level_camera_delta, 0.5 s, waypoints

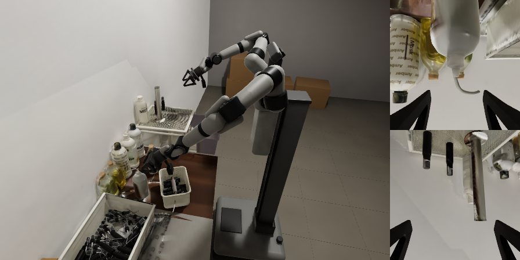R -66 596 1416, -80 58 -10, 12 -1 -99, 89. L -244 781 831, -78 63 3, -4 0 -100, 56. Camera 982, 0 56 83, 100 0 0

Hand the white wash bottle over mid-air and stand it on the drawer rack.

R500499500500500500501 L466542506500501498497
